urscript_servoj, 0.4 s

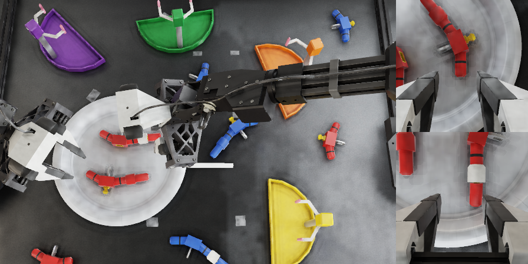R joints -8 28 4 14 32 -28, 47 78 50, -7 45 -89, 99 16 0, 38. L joints 18 -25 71 -56 27 96, -9 220 79, -23 -54 -81, -87 48 -7, 34. Camera -160 2 802, 28 0 -96, 0 -100 0
servoj([-0.1436, 0.4878, 0.0784, 0.2424, 0.5516, -0.4821]) # right
rq_move(104) # right
servoj([0.3110, -0.4395, 1.2425, -0.9827, 0.4785, 1.6707]) # left
rq_move(119) # left

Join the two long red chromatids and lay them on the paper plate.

servoj([-0.1574, 0.5110, 0.0017, 0.2469, 0.5899, -0.4940]) # right
servoj([0.3616, -0.3804, 1.2352, -1.0562, 0.5194, 1.7642]) # left
rq_move(122) # left
